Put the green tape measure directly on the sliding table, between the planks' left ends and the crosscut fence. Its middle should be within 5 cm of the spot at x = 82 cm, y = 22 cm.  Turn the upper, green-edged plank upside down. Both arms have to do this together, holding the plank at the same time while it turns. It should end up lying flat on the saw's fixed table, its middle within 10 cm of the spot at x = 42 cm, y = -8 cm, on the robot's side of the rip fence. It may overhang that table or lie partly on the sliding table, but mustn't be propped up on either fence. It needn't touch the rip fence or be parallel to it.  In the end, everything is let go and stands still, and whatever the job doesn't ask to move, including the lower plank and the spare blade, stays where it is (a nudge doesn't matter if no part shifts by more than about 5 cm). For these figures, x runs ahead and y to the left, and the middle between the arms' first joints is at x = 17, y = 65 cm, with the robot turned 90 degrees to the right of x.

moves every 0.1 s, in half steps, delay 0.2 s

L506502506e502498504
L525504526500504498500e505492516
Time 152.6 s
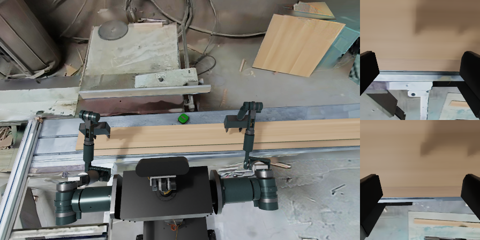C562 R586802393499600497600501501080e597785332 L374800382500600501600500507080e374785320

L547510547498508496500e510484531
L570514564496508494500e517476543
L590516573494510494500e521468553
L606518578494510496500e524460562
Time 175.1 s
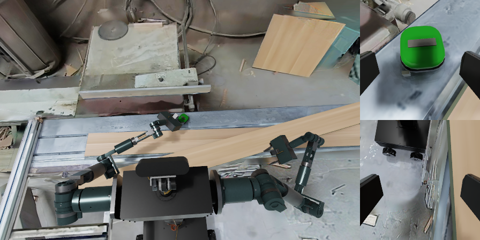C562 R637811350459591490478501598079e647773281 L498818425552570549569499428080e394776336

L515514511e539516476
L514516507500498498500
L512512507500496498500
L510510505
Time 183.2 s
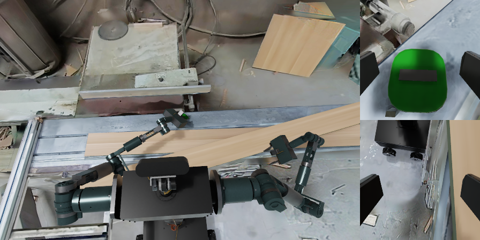C562 R637811350459591490478501598079e647773281 L507821432552569551570499429081e405773337

L500512500
L500510500500502500500
L500510500
L498508500
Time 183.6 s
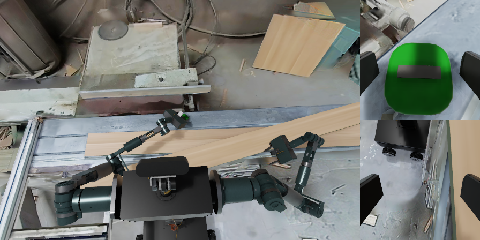C562 R637811350459591490478501598079e647773281 L507823432552569550570499428081e405773337

L498508500
L500508500500502500500
L500508500
L500506500
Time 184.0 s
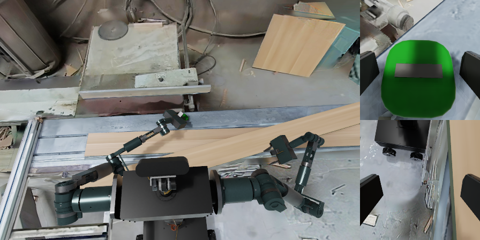C562 R637811350459591490478501598079e647773281 L507825432553569550569499428081e405773337

L500506500
L500504500
L500504500
L500504500
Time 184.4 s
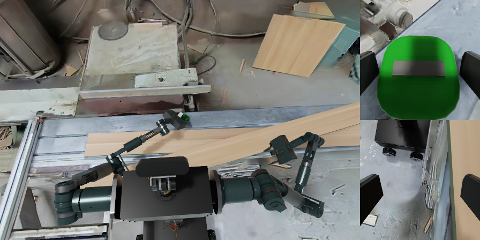C562 R637811350459591490478501598079e647773281 L507826432553569550569499428081e405773337

L500506500
L500506500500502500500
L500506500
L498504500
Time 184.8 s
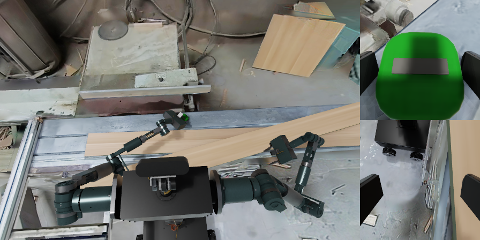C562 R637811350459591490478501598079e647773281 L507827432553569549569499427081e405773337

L500504500
L500504500
hold
hold
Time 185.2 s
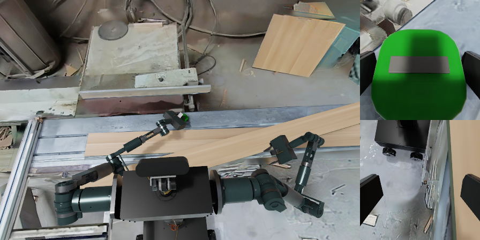C562 R637811350459591490478501598079e647773281 L506828432553569549569499427081e405773337

hold
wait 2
L500500500500502500491
L500500500500502500491
L500502500500500500483
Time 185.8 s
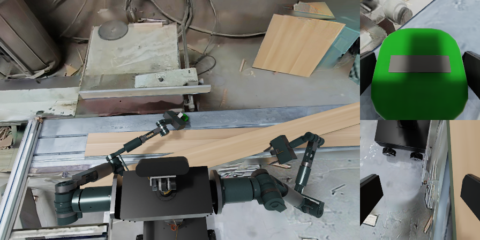C562 R637811350459591490478501598079e647773281 L507828432553569549568499427076e405773337

L500500502500500500483
L500500500500500500483
L500500500500500500483
L500500500500500500491
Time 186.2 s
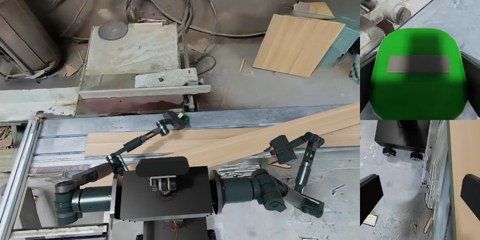C562 R637811350459591490478501598079e647773281 L507828432553569549568500426064e405773337

L500500500500500500491
L500500500500500500491
hold
hold
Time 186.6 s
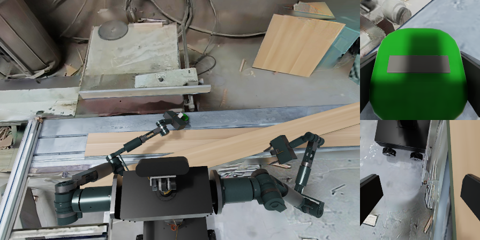C562 R637811350459591490478501598079e647773281 L507828432553569549568500427064e405773337

hold
L500488500
L500476500
L500472500
L500470502
L502470502
L502468502
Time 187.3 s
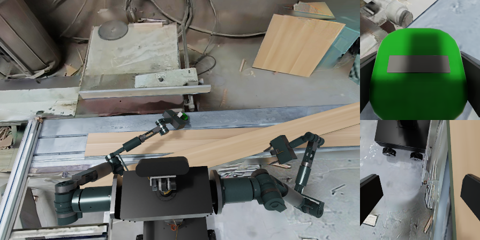C562 R637811350459591490478501598079e647773281 L506824432553570548568500427064e404773338

L500470500
L500470500
L500480500
L502492500
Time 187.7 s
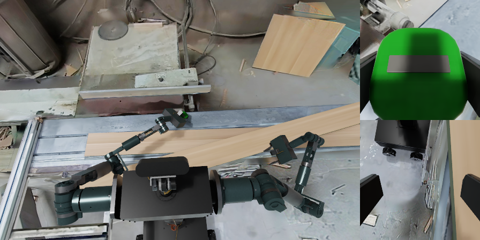C562 R637811350459591490478501598079e647773281 L506818432553570548568500427064e403772339

L500498502
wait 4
L486500503498498500490e492504498
L443504513494492498490e470512492
L384504523488486495490e437524484
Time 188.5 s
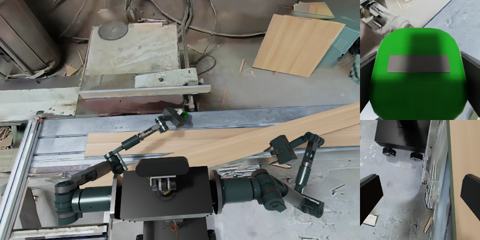C562 R637811350459591490478501598079e647773281 L505817432553570548568499427064e400773338

L326500532484482493490e409532475
L282484531486480493490e390532463
L250464525492480494490e375528452
L237442510498482496490e369520442
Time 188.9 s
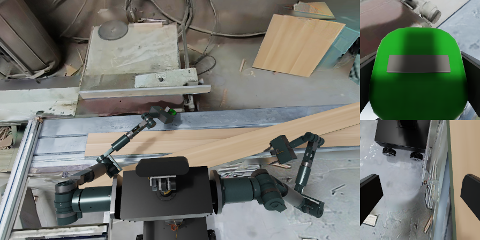C562 R637811350459591490478501598079e647773281 L472816437550572547576489436064e385777333

L238420492504486500490e371508438
L257404474510490503490e380498437
L288398461514494507490e391490439
L332404454513498511490e411484449
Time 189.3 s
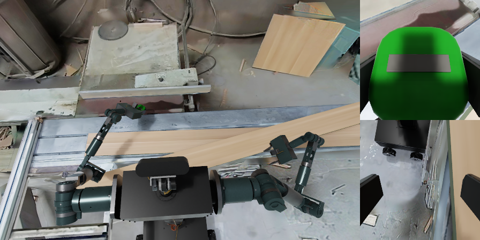C562 R637811350459591490478501598079e647773281 L419800436546571553582489444064e361780322

L380422457511500511490e436484460
L434452472508502508490e463490476
L475482490e485494491
L496496500
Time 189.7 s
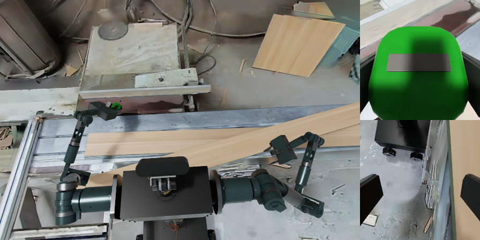C562 R637811350459591490478501598079e647773281 L392784427541570559582500443064e346777314

hold
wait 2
L488512495e497504488
L459542482496498498490e490512463
L420580459490496493490e482518431
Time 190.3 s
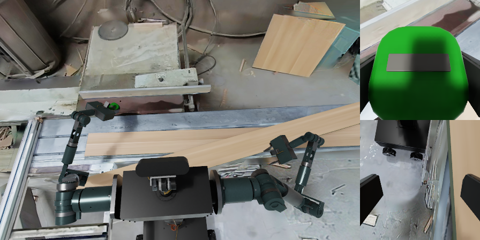C562 R637811350459591490478501598080e647773281 L391784427541569559582500443064e344778310

L384608437488496493490e474518402
L355618417490494493490e467512382
L334614400494490496490e466504368
L322598387498486500490e468490364
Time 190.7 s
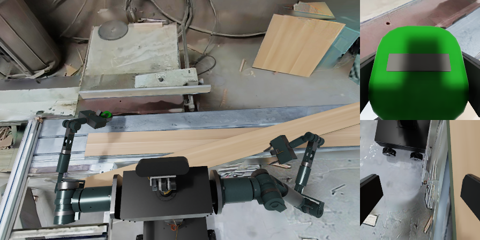C562 R637811350459591490478501598080e647773281 L369804415544571556583492445064e339780293

L323574383502486502490e470478372
L334548390504488506490e473470386
L355524405505488510490e478466406
L390506427506490508490e484470429
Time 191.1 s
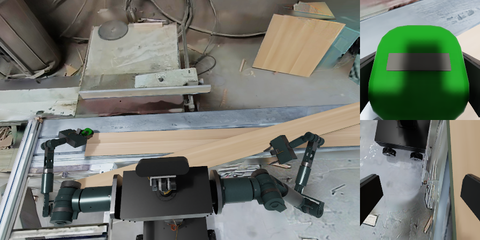C562 R637811350459591490478501598080e647773281 L333819392538570560588494452064e334777269

L435502454504494506490e490480459
L475502482e497492484
L496502496
hold
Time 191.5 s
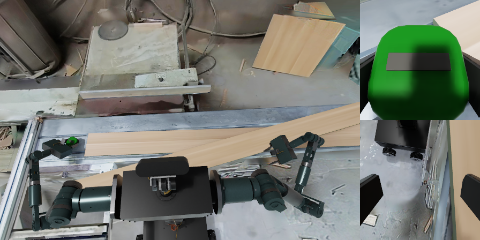C562 R637811350459591490478501598080e647773281 L318820382532570564590500456064e331773258

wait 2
L500506500
L500512500
L500514500
L500514500
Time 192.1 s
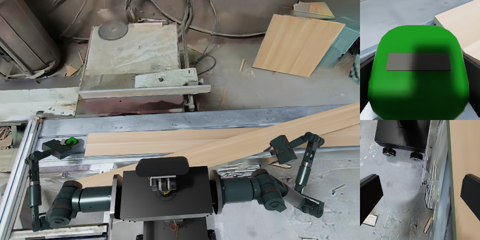C562 R637811350459591490478501598080e647773281 L318821382531570564590500456064e331773257

L500512500
L500512500
L500510500
L500508500
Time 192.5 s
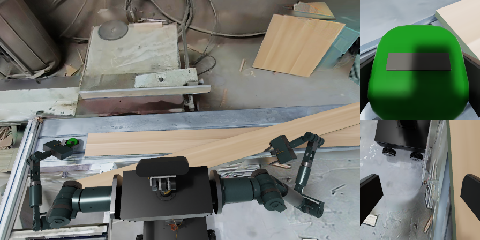C562 R637811350459591490478501598080e647773281 L318824382531570564590500456064e332773257

L500508500
L500506500
L502506500
L500506500
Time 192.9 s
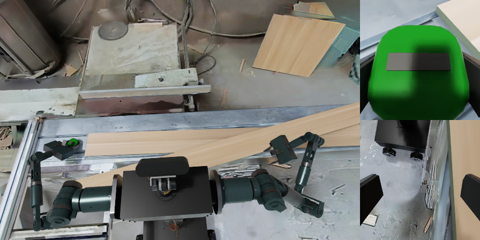C562 R637811350459591490478501598080e647773281 L318825382531570564590500456064e332774258

L500506500
L500504500
L500504500
L500504502
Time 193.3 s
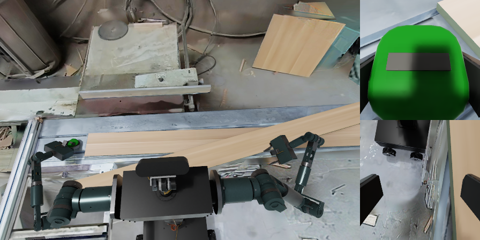C562 R637811350459591490478501598080e647773281 L318827382531570564590500456064e332774258

L500506502
L500506500
L500504500
L500504500
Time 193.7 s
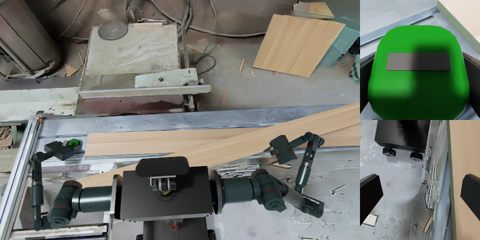C562 R637811350459591490478501598080e647773281 L318828382531570564590500456064e332774258

L502504500
L500504500
hold
hold
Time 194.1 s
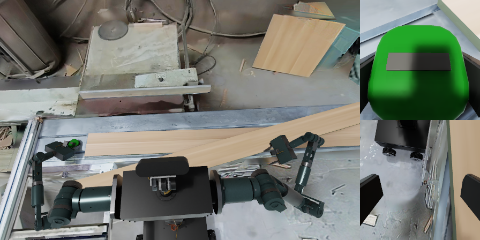C562 R637811350459591490478501598080e647773281 L318828382531570564590500456064e333774258

hold
hold
L502500500500500500518
L500500500500500500518
L500502500500500500507
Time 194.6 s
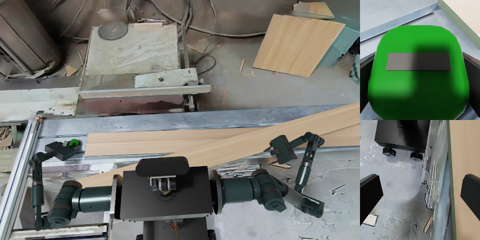C562 R637811350459591490478501598080e647773281 L318828382531570564590500456077e333774258

hold
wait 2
L496492492
L493482486
L491480481
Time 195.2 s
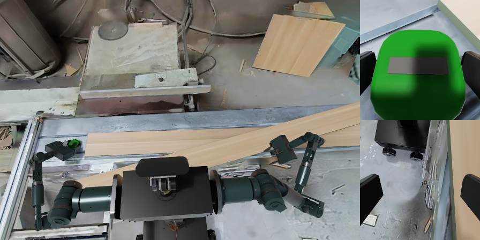C562 R637811350459591490478501598080e647773281 L318828382531570565590500456081e333774257

L489482481
L489482481
L491482483
L491482481
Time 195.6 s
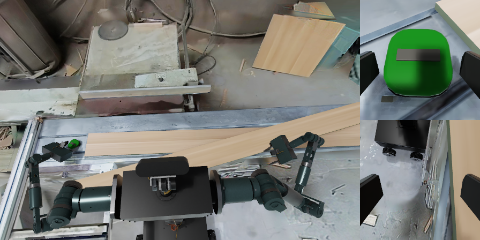C562 R637811350459591490478501598080e647773281 L316824378532569565590500456081e333773255

L491482481
L489480481
L489480481
L489482481
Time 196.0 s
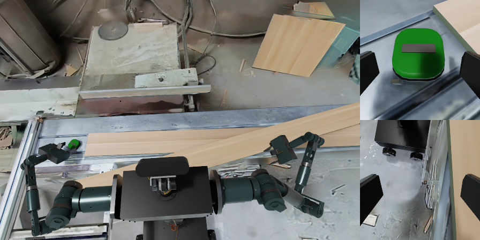C562 R637811350459591490478501598080e647773281 L314819374532569565590500456081e332772252

L491484483
L494490492
L498498498
hold
